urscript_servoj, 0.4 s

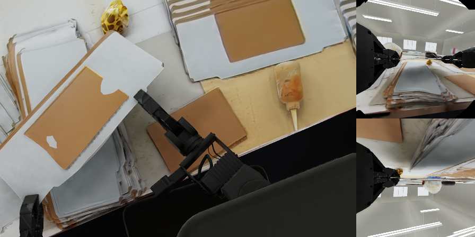R joints 0 -22 69 -103 77 40 -4, 360 90 110, 86 49 -17, 15 8 99, 3. L joints 69 34 13 -109 -57 -9 42, 198 362 114, 98 -15 -15, -16 -8 -98, 2. Camera 158 56 857, 17 -5 -98, -26 -97 0
servoj([0.0000, -0.3906, 1.1968, -1.7891, 1.3454, 0.6976, -0.0660]) # right
rq_move(249) # right
servoj([1.2029, 0.5886, 0.2254, -1.9059, -0.9960, -0.1600, 0.7353]) # left
rq_move(250) # left

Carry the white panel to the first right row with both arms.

servoj([0.0591, -0.4803, 1.1539, -1.8792, 1.3291, 0.7402, -0.1005]) # right
rq_move(255) # right
servoj([1.1675, 0.5930, 0.1755, -1.9801, -1.0468, -0.1231, 0.6586]) # left
rq_move(255) # left
